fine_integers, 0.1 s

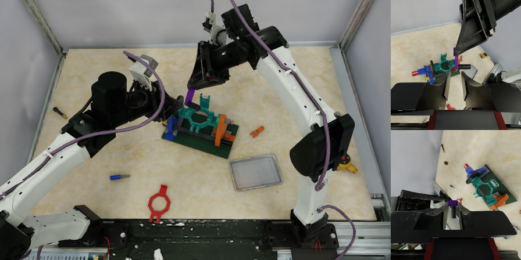R 344 -3 293, 18 75 -63, 34 -65 -68, 24. L 290 48 288, 63 -72 -30, -62 -70 36, 29. Camera -167 -35 953, 49 4 -87, 1 -100 -4
34443,-269,29297,-22647,-3084,-3972,2441,28955,4843,28848,20404,-4797,12528,2871

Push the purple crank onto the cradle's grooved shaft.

34184,-4423,31280,-21505,-7075,-6162,0,29021,4800,29134,20284,-4814,12592,2930
